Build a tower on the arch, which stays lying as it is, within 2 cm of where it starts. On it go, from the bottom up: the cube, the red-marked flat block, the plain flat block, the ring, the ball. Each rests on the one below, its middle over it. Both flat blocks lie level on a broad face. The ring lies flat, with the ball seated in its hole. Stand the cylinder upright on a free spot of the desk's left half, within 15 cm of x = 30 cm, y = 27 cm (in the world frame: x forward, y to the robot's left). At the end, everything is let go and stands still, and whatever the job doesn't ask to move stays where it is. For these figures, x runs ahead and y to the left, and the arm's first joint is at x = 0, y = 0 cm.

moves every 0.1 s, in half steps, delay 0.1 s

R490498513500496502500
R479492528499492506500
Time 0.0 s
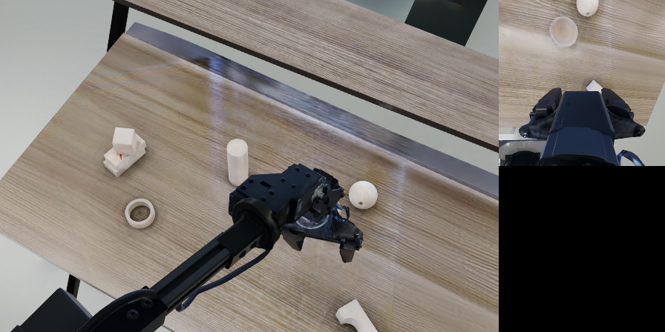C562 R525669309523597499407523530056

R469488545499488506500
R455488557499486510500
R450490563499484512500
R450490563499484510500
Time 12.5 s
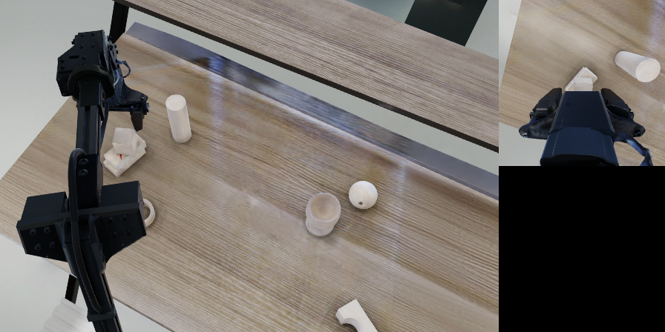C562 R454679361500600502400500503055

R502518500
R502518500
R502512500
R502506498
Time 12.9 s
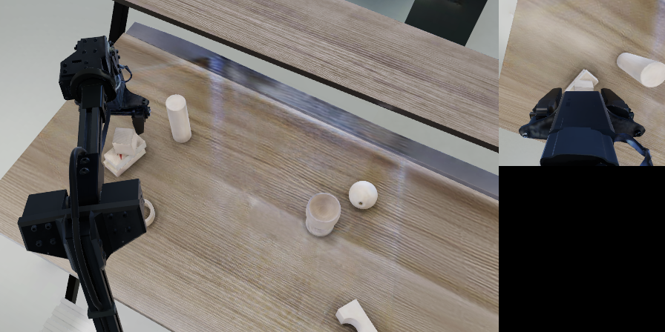C562 R454682361500600501400500503055

hold
hold
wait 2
R500514500
R500524500
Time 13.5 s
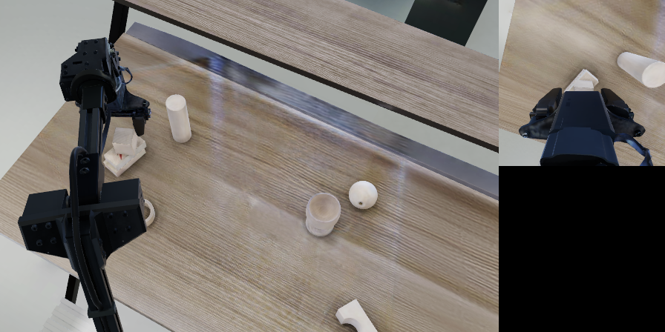C562 R454683361500600502400500503055

R500528498
R500524500
R500518500
R500516498
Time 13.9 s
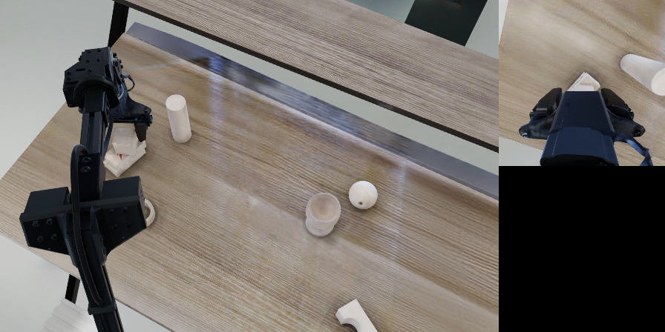C562 R454688361500600502400500503055

R500516498
R500516500
R500514500
R500508498498500500465
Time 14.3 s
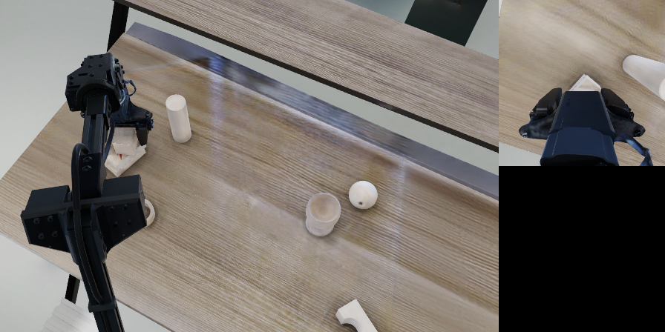C562 R454690361500600501400500503055

R500502498498500500465
R500502498500500500479
R500502500500500500492
R500502500498500500492
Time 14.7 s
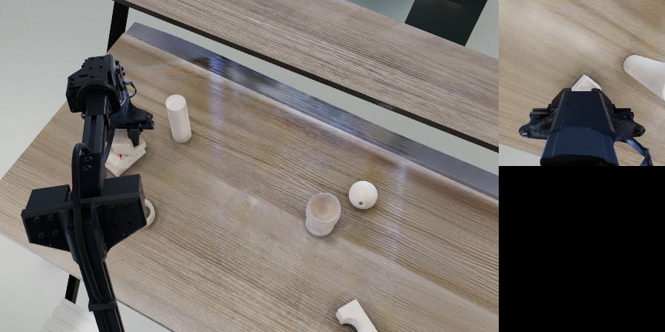C562 R454691361500600501400500503029

R500500500500500500492
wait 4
R499478508504500500490
R496454514510500501490
R497448510508500501490
R499450506
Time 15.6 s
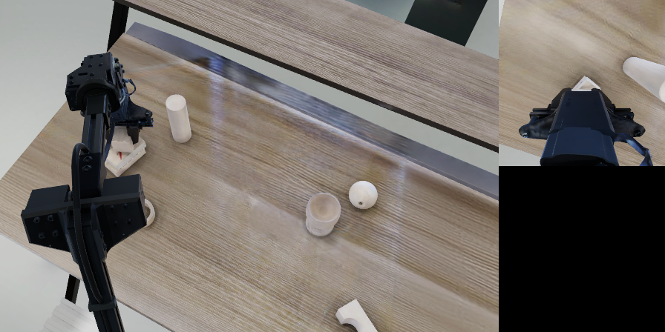C562 R454688362499600504400499503029

R520454486502506500490
R540458470502510500490
R555464460502516500490
R565474461502520500490
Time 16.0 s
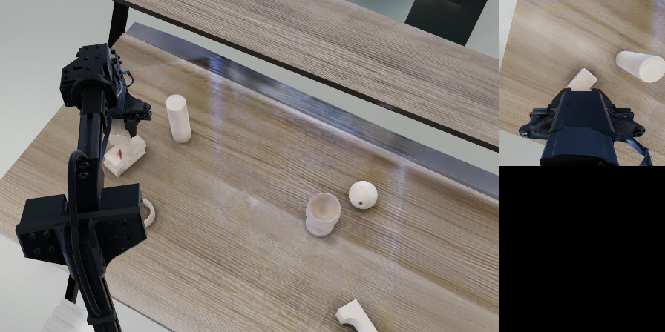C562 R457681357500600504400499506029

R569478460500522500490
R567480460502522500490
R565482459504522500490
R565482459504522500490
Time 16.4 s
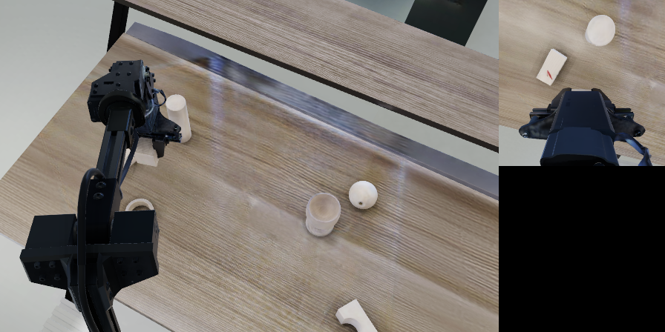C562 R469679348500600502402500519029

R565486459502522500490
R567486460502522500490
R565488459502522500490
R565488459504522500490
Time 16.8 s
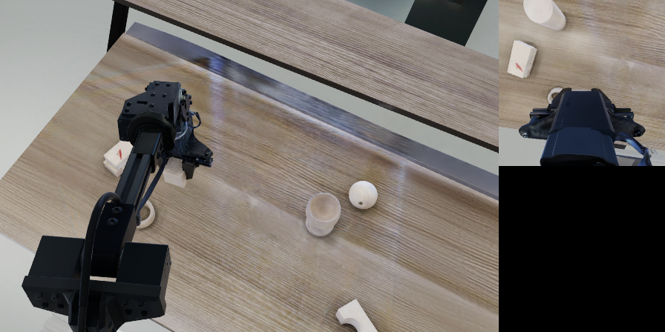C562 R480678339500600501406500533029

R565488457504522500490
R565488457502522500490
R565490457502520500490
R565492457502520500490
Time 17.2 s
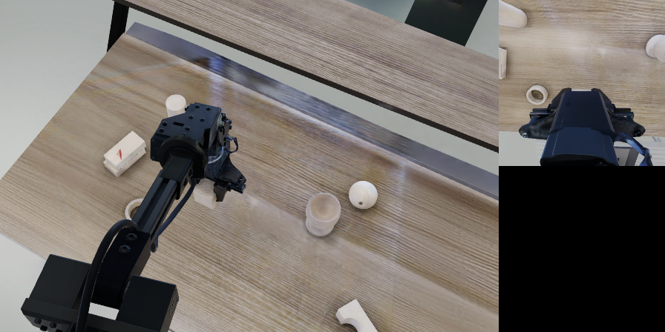C562 R492677331500600500411500546029

R566494455502522500490
R566494455504522498490
R564494455504522498490
R564494455502522498490
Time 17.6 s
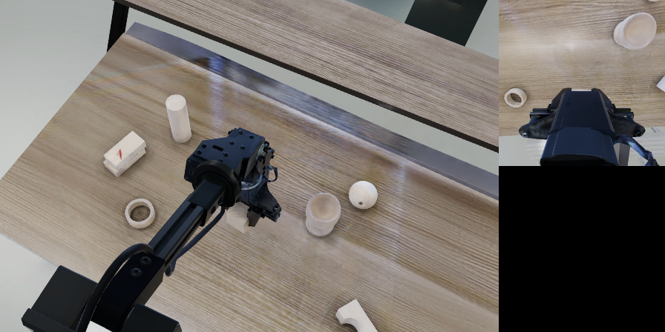C562 R503677322500600500418500557029

R566494453502520498490
R566496453502520498490
R566498451502522498490
R564498451500522500490
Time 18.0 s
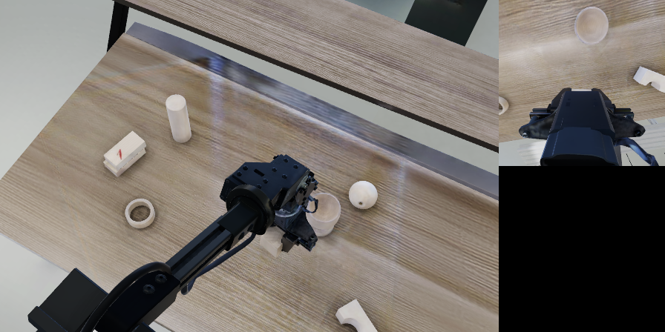C562 R514677313500600500426500567029

R564500451500522500490
R562500451500522498490
R564502449500522498490
R564504451500520498490
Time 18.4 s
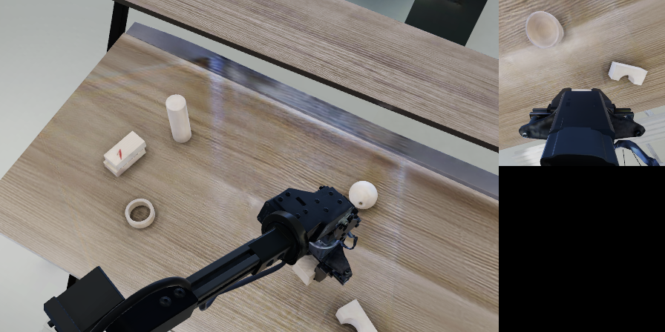C562 R525677304500600500435500576029

R566508451500522498490
R564510451500520498490
R542506467500512498490
R534510472500510498490
